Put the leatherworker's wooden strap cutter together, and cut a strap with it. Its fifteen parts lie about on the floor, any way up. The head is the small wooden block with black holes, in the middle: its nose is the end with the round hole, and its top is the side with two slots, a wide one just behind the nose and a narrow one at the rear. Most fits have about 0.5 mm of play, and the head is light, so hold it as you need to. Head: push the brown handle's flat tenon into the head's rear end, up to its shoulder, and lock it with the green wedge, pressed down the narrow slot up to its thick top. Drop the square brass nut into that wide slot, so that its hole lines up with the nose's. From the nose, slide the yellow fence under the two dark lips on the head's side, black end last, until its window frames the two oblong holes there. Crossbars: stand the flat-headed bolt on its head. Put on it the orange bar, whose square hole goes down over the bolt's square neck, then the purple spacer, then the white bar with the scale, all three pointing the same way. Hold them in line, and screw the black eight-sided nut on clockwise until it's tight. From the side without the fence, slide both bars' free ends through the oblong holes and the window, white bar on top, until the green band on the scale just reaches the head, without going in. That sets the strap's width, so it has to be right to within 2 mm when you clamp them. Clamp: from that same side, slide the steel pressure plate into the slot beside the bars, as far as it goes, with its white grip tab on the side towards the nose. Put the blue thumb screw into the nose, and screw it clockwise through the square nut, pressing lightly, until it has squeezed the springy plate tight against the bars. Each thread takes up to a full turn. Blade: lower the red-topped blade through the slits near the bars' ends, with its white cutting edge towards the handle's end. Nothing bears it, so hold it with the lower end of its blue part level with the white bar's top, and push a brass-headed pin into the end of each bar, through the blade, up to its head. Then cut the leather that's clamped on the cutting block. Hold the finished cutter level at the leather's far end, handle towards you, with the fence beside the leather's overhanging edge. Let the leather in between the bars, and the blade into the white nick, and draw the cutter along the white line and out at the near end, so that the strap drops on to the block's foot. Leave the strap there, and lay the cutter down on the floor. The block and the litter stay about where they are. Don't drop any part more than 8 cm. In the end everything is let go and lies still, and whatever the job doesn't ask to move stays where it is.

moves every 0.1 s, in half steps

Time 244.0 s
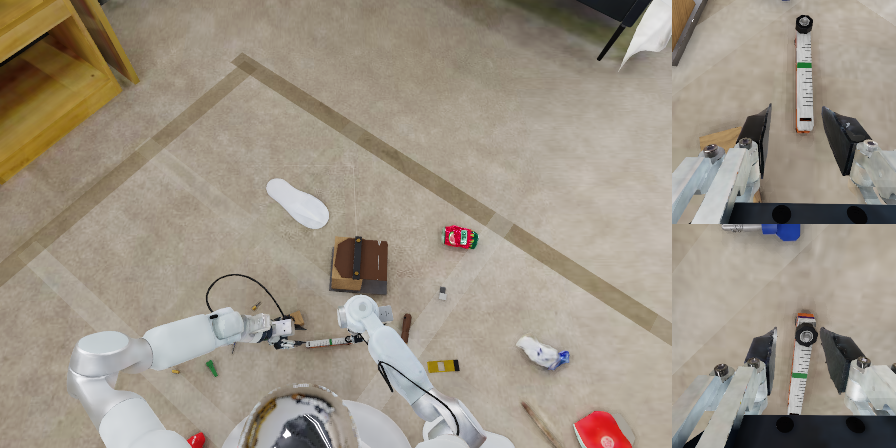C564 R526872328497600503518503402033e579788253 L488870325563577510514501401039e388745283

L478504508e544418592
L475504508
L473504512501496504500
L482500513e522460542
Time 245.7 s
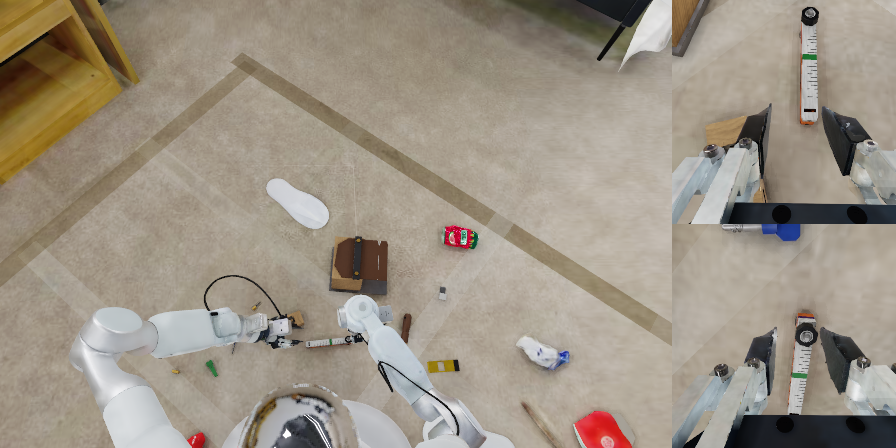C564 R526872328497600503518503402033e579788253 L485871326562578511516501401039e393736293

R508462538513490491513 L489506515496494520527
R507446552519488489509 L493504516494494521520
R506444553521486490500e530478535 L493504516493492522507
R503452544516488491500e531478534 L493506514496492520500
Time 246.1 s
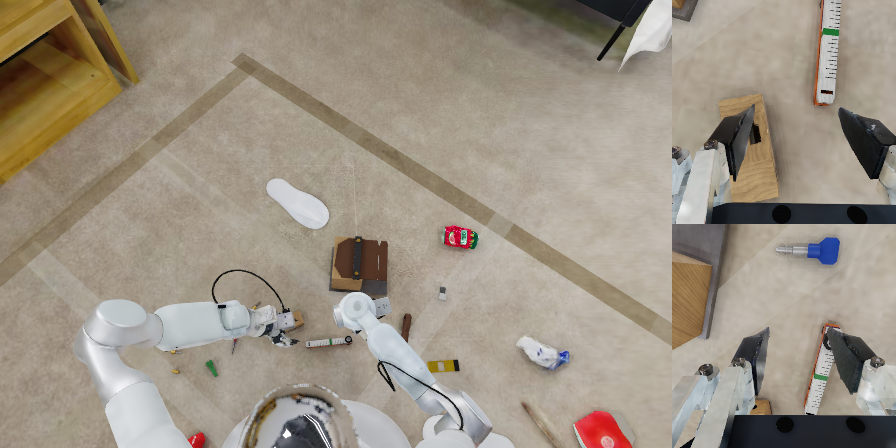C564 R528863338504599516528514405045e583785258 L480873330547588511523500403066e396733297

R512450548519488489500 L495502515496492520500
R509448550519486489500 L490506513493492522500
R505452543516488491500 L496502517494494518500
R505450546518488490500 L493504519496492520500
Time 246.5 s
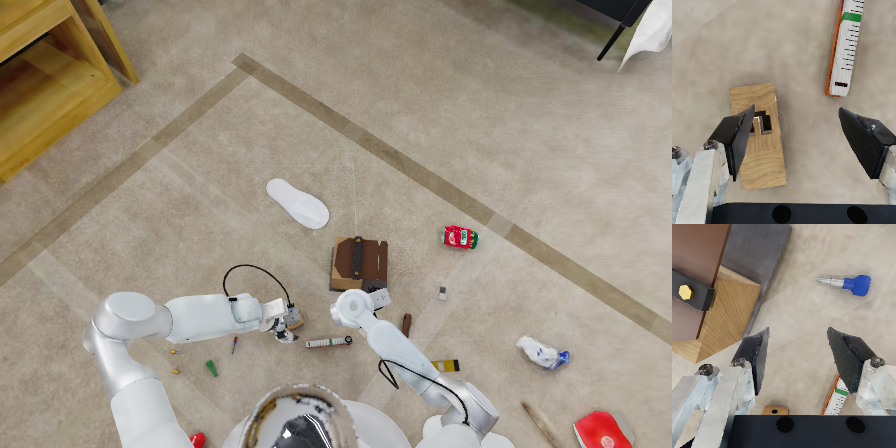C564 R530853348510595529537524410045e586782263 L478874332532594509529499404066e400731301

R506448547519486489500e522478529 L484508521495490522500
R503452544516488491500e523476530 L494504521496494520500
R502450546519488492500 L490506522496492520500
R497446549522486489500 L487508524494490524500
